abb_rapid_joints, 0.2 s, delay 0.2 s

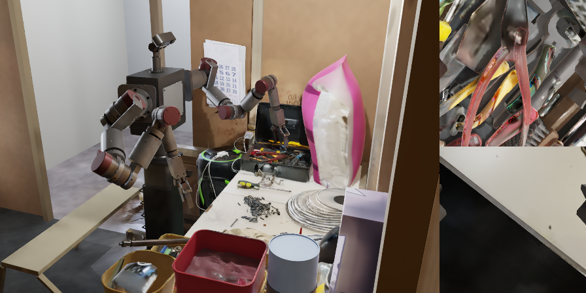R joints 135 -26 -88 -123 84 130 12, 310 -473 141, 29 -2 -96, 63 -75 20, 83. L joints 18 110 -95 -66 23 128 -60, 496 315 138, 19 10 -98, 67 -74 5, 82. Camera 902 -1736 881, -32 88 -34, 94 35 0
T_ROB_R: MoveAbsJ [135.1,-26.2,-88.5,-122.9,84.3,129.7,12.0], vmax, fine, tool0;
T_ROB_R: g_MoveTo 82.5;
T_ROB_L: MoveAbsJ [18.1,110.2,-94.9,-66.1,22.8,127.7,-59.6], vmax, fine, tool0;
T_ROB_L: g_MoveTo 81.9;

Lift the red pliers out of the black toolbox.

T_ROB_R: MoveAbsJ [135.4,-26.0,-88.5,-122.5,84.2,129.6,11.5], vmax, fine, tool0;
T_ROB_L: MoveAbsJ [18.7,110.2,-94.8,-65.7,22.7,126.7,-60.2], vmax, fine, tool0;
T_ROB_L: g_MoveTo 42.4;
